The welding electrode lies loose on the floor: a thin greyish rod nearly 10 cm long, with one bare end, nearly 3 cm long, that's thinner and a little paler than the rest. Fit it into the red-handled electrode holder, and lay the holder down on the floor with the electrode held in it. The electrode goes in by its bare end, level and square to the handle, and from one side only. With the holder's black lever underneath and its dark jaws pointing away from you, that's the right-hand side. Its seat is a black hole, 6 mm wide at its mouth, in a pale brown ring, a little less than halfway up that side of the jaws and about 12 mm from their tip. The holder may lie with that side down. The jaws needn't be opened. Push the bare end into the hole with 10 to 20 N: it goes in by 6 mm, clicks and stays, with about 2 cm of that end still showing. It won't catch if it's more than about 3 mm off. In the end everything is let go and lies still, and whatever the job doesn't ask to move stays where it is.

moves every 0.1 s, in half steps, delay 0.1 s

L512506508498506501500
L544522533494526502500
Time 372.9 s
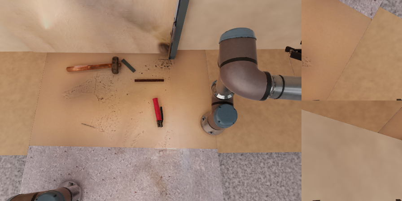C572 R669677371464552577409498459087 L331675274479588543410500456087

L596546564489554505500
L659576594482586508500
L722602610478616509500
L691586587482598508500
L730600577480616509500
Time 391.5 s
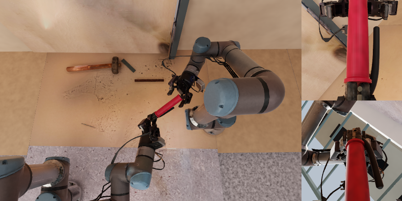C572 R529698306451482415563561451087 L504715293516545588563564456031

hold
R500500500500500500460
R500500500500500500460
R500500500500500500460
R500500500500500500460
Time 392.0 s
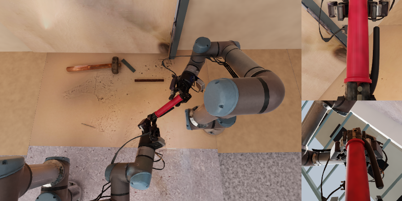C572 R529698306451482415563561451039 L504715293516545588563564456031

R500500500500500500461
R500500500500500500467
R500500500500500500467
R500500500500500500467
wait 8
L500500500500500500529
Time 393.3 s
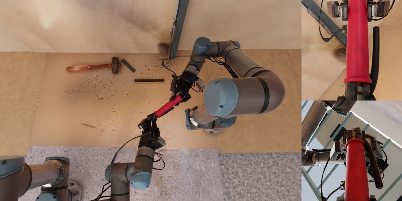C572 R529698306451482415563561451033 L504715293515545588563564456031

L500500500500500500529
L500500500500500500529
L500500500500500500529
L500500500500500500526
L500500500500500500510
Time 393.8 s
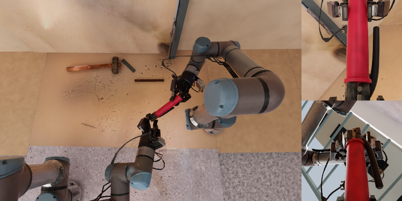C572 R529698306451482415563561451033 L504715293515545588563564456060

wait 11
L500496494
L498488475
L494476450
L490466430
L485462424
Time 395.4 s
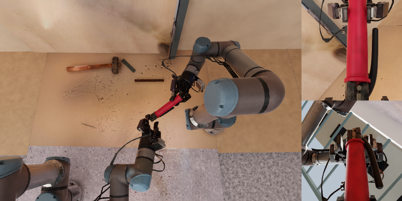C572 R529698306451482415563561451033 L504713290515545588564564456060

L485466433
L489476453
L492486471
L496492484
L497496493
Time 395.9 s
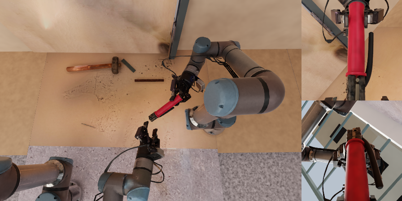C572 R529698306451482415563561451033 L503709282516545588564564456060

L498498496
hold
hold
hold
R499506498501498502490
